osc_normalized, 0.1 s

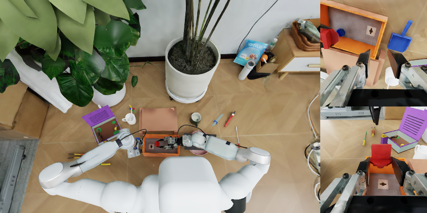R 322 86 252, 2 93 -36, 100 -2 1, 37. L 315 207 283, 11 -16 -98, -15 97 -18, 31. Camera 44 59 1506, 41 0 -91, -5 -100 -2

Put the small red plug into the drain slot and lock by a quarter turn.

[0.000, 0.000, 0.000, 0.000, 0.000, 0.000, 1.00, 0.001, -0.082, 0.031, -0.056, 0.015, -0.052, 0.41]
